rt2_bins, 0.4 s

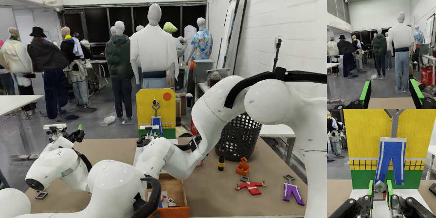R 584 61 150, 100 2 0, 2 -100 1, 26. L 578 444 205, 98 3 21, 3 -100 -1, 66. Camera -309 -14 611, 94 1 -34, 1 -100 -2

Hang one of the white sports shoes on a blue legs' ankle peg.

0 139 128 126 128 130 129 255 128 128 128 128 128 128 50
